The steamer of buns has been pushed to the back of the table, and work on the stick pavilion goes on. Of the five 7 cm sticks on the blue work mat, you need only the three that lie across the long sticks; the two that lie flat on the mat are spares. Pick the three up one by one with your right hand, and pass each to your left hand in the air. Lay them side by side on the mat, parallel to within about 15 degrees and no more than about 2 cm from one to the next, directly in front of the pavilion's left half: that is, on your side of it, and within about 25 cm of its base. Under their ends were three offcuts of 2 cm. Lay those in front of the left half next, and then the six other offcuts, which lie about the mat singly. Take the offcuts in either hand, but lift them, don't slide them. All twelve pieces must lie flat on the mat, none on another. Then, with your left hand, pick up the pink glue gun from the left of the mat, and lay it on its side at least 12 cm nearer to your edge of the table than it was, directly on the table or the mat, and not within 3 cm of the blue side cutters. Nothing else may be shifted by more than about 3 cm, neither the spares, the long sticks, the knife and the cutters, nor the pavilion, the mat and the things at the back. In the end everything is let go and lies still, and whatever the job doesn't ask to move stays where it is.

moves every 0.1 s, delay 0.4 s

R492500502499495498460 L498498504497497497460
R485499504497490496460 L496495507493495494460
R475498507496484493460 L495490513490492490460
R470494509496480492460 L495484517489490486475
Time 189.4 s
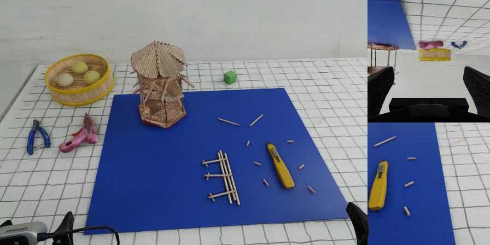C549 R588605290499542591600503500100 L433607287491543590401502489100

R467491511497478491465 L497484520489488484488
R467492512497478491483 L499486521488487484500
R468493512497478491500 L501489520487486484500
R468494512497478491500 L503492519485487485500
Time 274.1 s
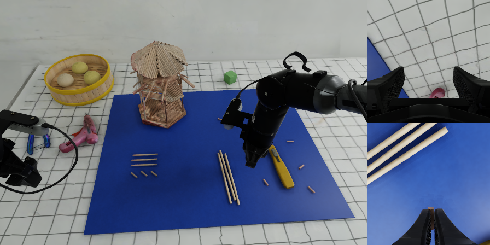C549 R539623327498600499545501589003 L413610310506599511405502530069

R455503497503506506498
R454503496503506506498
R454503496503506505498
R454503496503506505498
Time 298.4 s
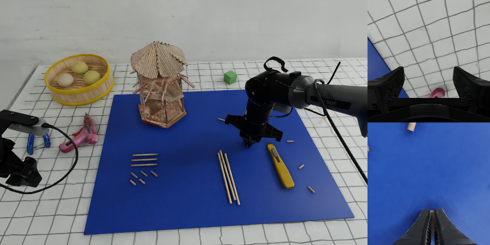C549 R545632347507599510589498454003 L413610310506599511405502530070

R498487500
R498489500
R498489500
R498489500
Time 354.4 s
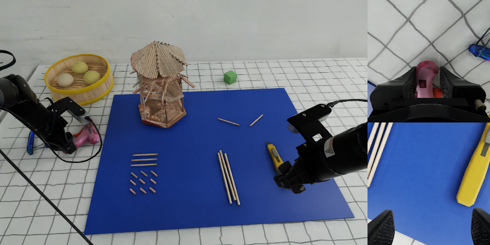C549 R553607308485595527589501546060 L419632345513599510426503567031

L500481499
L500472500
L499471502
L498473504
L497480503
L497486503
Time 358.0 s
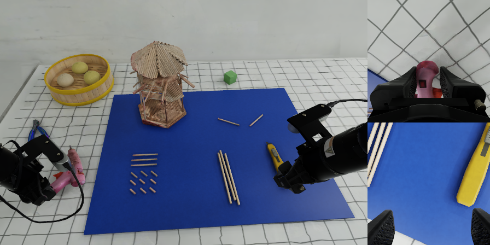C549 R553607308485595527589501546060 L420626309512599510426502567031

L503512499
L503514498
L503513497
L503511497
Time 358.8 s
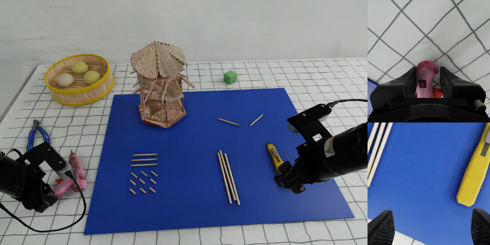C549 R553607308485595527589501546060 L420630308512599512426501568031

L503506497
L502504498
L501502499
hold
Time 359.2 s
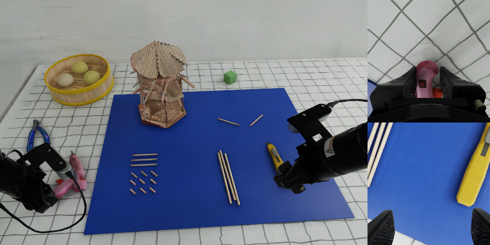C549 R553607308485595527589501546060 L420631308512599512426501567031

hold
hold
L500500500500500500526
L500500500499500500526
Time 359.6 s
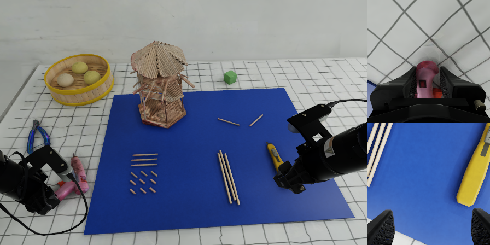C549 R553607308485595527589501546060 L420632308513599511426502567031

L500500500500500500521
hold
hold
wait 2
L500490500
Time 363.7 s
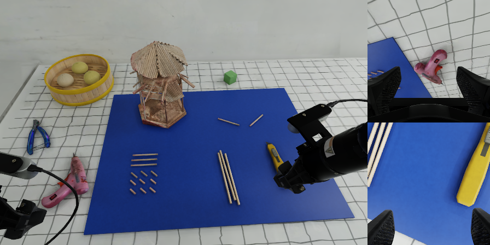C549 R553607308485595527589501546060 L423607292511593535404501526080

hold
hold
hold
hold
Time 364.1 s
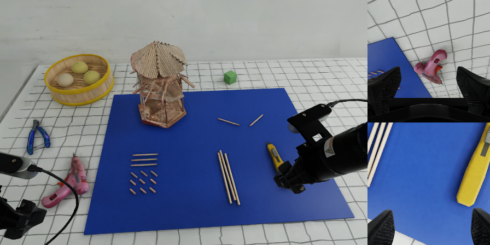C549 R553607308485595527589501546060 L423607292511593535404501526080

done
